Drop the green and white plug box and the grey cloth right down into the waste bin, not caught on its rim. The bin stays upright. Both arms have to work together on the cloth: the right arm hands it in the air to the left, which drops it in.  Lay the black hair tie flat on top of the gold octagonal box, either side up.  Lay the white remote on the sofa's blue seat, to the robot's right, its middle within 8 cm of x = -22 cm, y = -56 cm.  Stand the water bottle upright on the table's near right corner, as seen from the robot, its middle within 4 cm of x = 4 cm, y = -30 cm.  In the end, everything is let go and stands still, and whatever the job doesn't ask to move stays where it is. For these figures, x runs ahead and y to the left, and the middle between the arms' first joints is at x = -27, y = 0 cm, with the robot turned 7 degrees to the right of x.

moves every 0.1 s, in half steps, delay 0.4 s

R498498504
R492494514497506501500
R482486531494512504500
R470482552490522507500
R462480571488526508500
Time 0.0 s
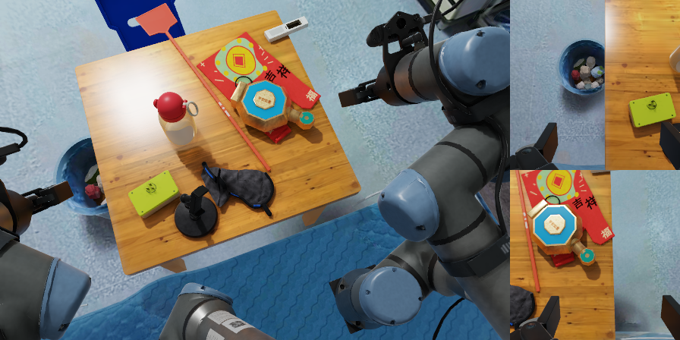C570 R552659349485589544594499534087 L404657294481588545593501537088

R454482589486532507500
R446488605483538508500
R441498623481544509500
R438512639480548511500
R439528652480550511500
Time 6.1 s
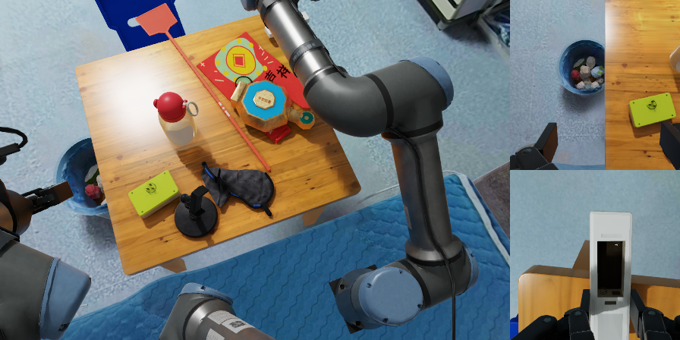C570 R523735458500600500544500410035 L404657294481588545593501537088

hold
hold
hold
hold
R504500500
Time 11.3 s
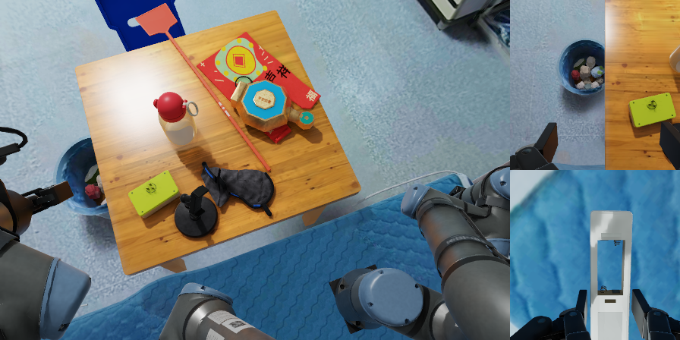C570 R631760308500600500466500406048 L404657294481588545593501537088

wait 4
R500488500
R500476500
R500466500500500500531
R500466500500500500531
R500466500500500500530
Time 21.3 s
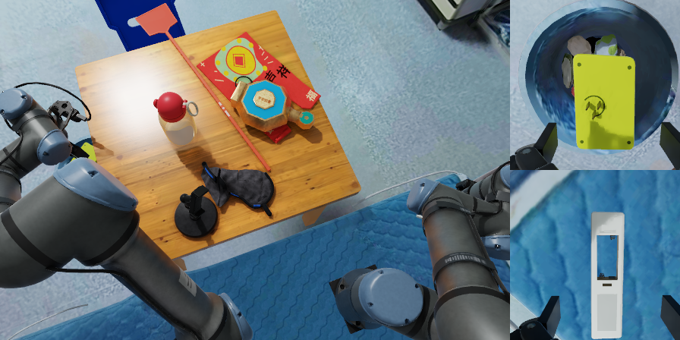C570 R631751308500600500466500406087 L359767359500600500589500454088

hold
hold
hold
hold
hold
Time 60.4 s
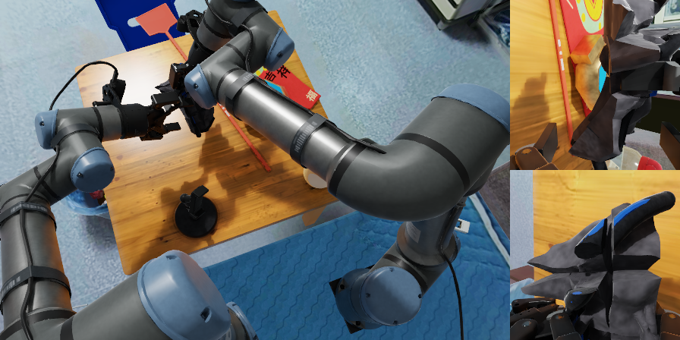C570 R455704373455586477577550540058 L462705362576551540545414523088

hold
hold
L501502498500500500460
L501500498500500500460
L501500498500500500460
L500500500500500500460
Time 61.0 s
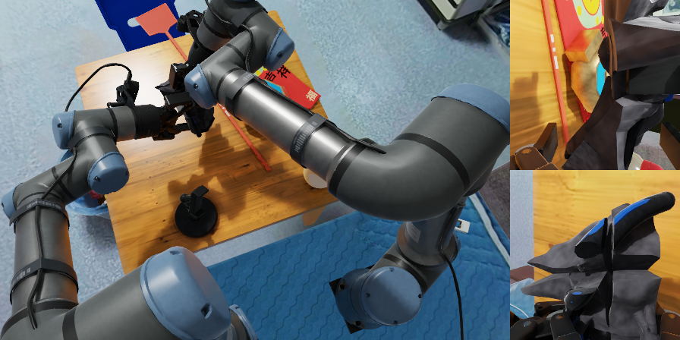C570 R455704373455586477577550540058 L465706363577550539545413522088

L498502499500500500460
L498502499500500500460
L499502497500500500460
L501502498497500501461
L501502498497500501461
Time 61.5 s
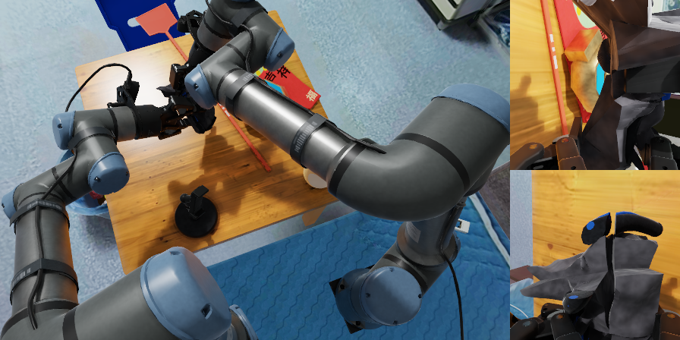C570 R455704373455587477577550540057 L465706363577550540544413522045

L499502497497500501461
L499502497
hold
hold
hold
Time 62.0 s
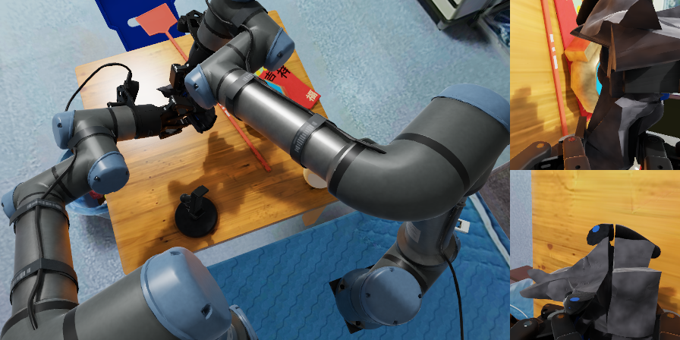C570 R455704374455587477577550540057 L465706363577550539544413523039

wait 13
R497498501500500500528
R497498501500500500528
R498498499500500500528
R502502501500500500519 L500502500500500500464
R502502501500500500506 L500502500500500500467
L500502500500500500467
R504504502 L500500500500500500467
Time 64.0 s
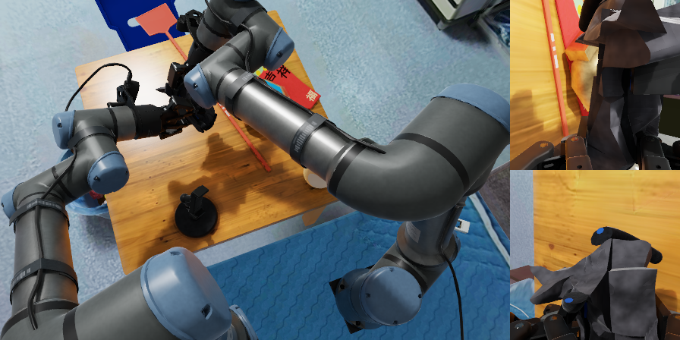C570 R455703373455586477577550540078 L465706363577550539544413523034

R504504502
R504504502
hold
hold
hold
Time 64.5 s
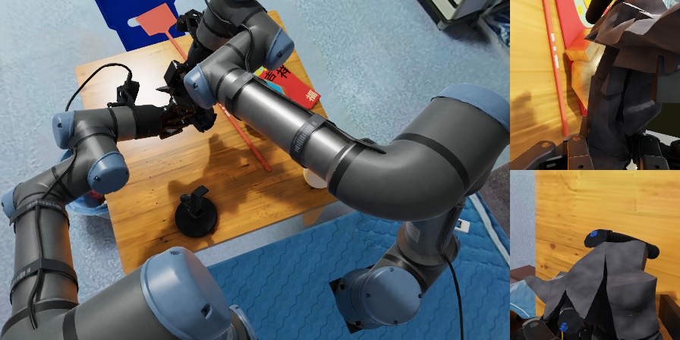C570 R455703373455586477577550540084 L465706363577550539545413523033

R507490503
R510480507
R514470508
R514468508
R515468507
R511476505
R509476504
R510474507
R514468508
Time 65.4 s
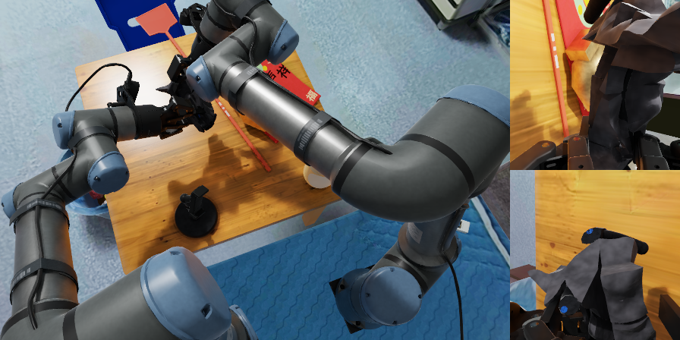C570 R457699375455587477577550540084 L465706363577550539545413523033

R514468508
R515468507
R509476504
R505486502
R500494500
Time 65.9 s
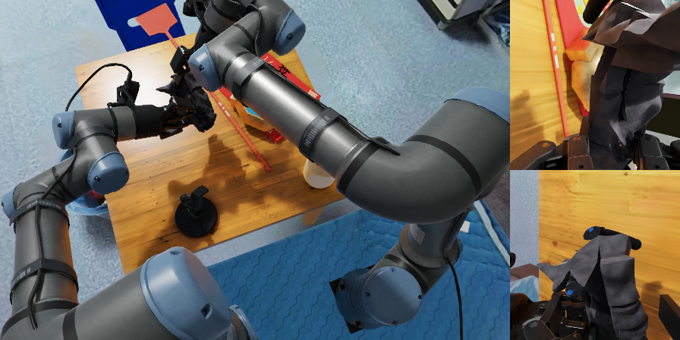C570 R461693376455587477577550540084 L465706363577550539545413523033

R500496500
hold
hold
hold
hold
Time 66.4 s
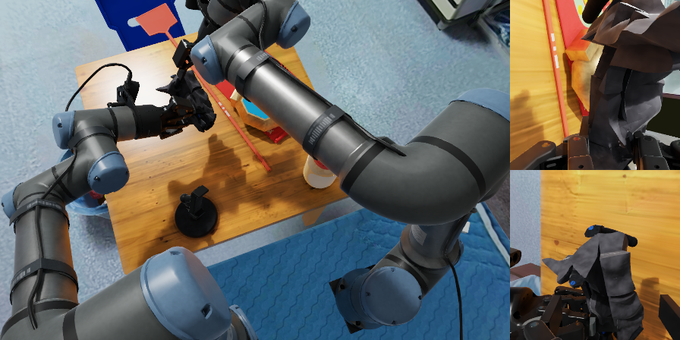C570 R462690377455586477577550540084 L465706363577550539545413523033

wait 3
L486504502498498504490
L445512506495496511490
L383522511489490524490
L323530509482486536490
L274532500476482544490
L239528482470478548490
L218520460466476551490
L217510437465474550490
L232498422465476544490
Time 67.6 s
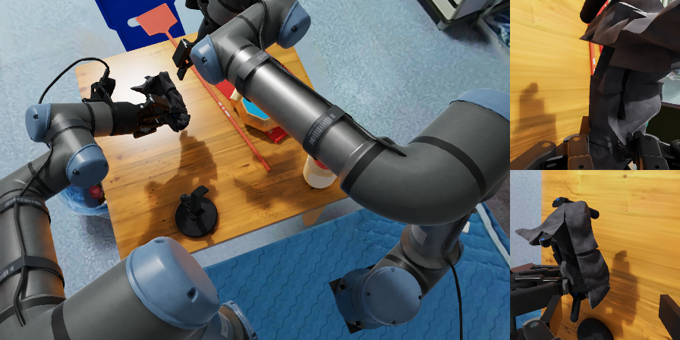C570 R462690377455586477577550540084 L443710364565565539556424533033

L268490416468478536490
L319486424474482528490
L388490448485488519490
L448494475494494508490
L487498494
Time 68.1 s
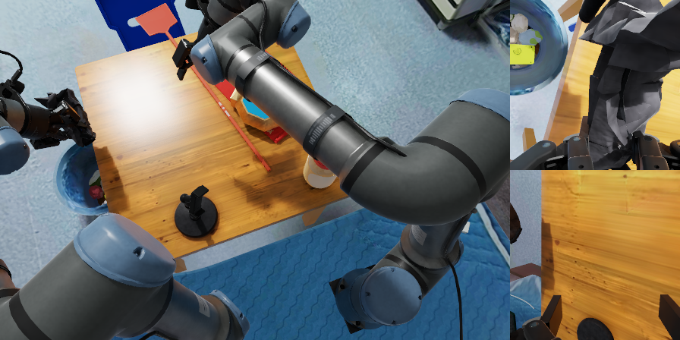C570 R462690377455586477577550540084 L382713353529592527570460560033

hold
hold
hold
hold
L495526502497502503490
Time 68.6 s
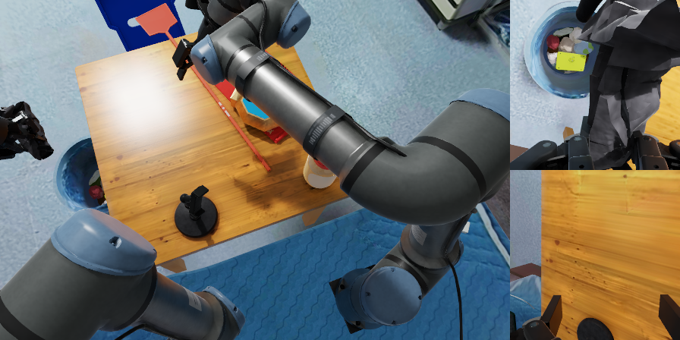C570 R462690377455586477577550540084 L363711344518596520569473567032

L485592509491510509490
L480676515483520519490
L485736513479528523490
L496748505476530524490
L505716494479528521490
L510646491485520515490
L508568492492510508490
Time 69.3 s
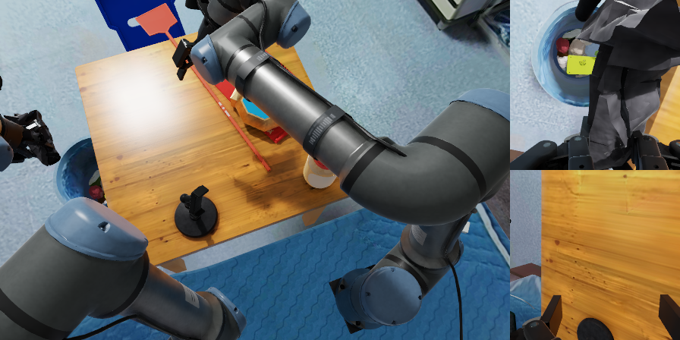C570 R462690377455586477577550540084 L360731346512598513575483563032

L503518497
hold
hold
hold
hold
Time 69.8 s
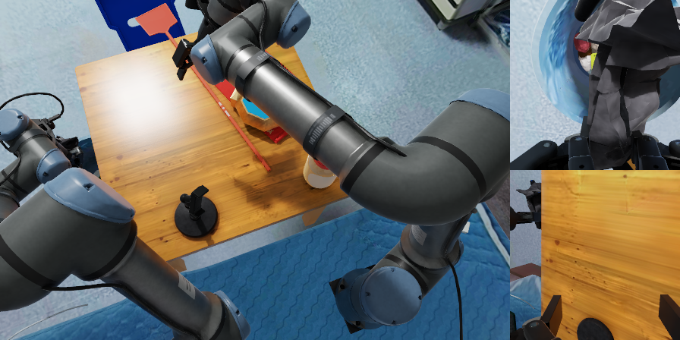C570 R462690377455586477577550540084 L361766345500600500586500552032

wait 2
L500500500500500500540
L500500500500500500540
L500500500500500500540
L500500500500500500540
L500500500500500500535
L500500500500500500521
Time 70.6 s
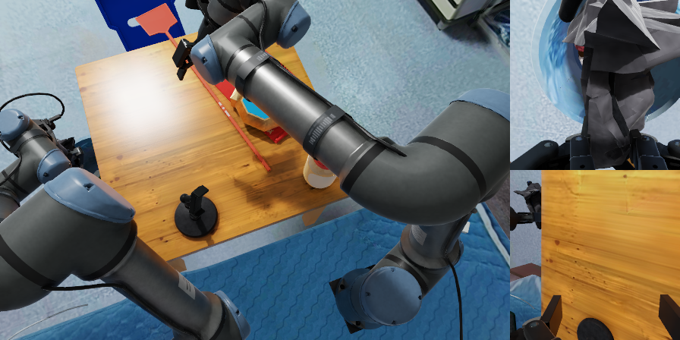C570 R462690377455586477577550540084 L361766345500600500586500551035

L500500500500500500508
hold
hold
hold
hold
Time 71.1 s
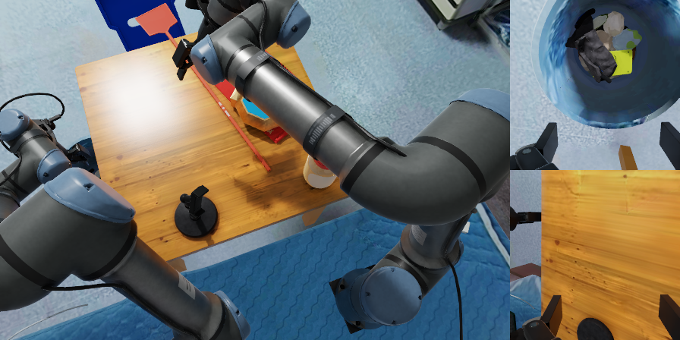C570 R462690377455586477577550540084 L361766345500600500586500551088

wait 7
L494478504
L483418508
L474338510
L472274503
L482254492
L496276480
L502344481
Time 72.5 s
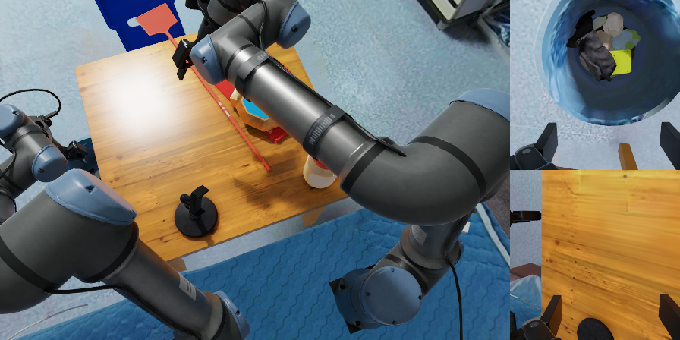C570 R462690377455586477577550540084 L360759346501600499586500551088

L503424488
L499478497
L498496499
L498496499
L498496499
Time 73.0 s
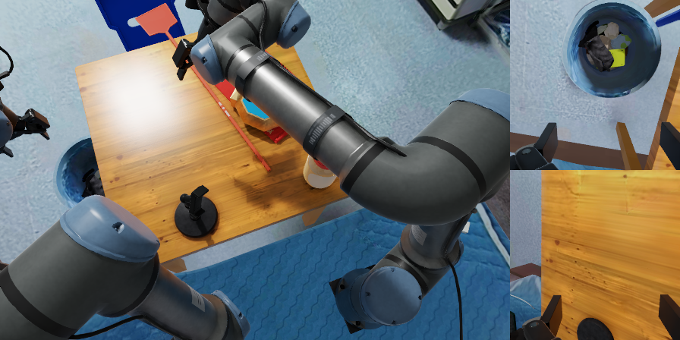C570 R462690377455586477577550540084 L358713344500600499586500551088

hold
hold
hold
hold
hold
hold
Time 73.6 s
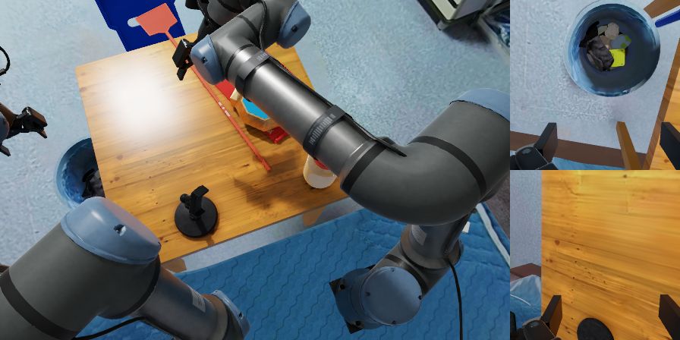C570 R462690377455586477577550540084 L357713344500600500586500551088

hold
hold
hold
hold
hold
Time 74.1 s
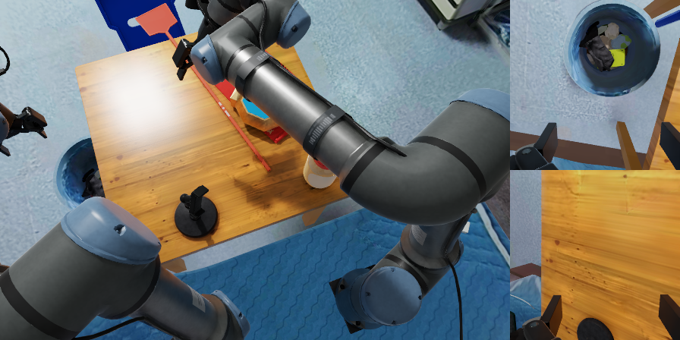C570 R462690377455586477577550540084 L357713344500600500586500551088

hold
hold
hold
hold
hold
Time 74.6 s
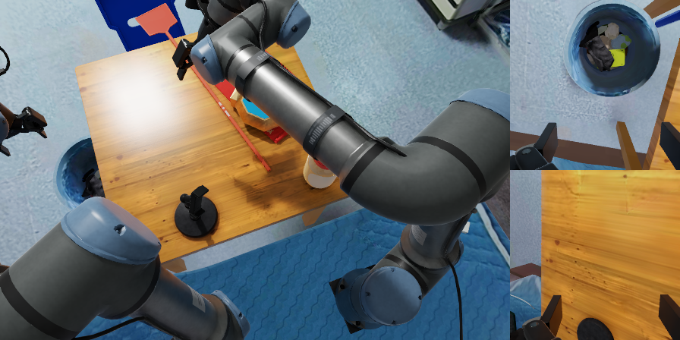C570 R462690377455586477577550540084 L357713344500600500586500551088

done
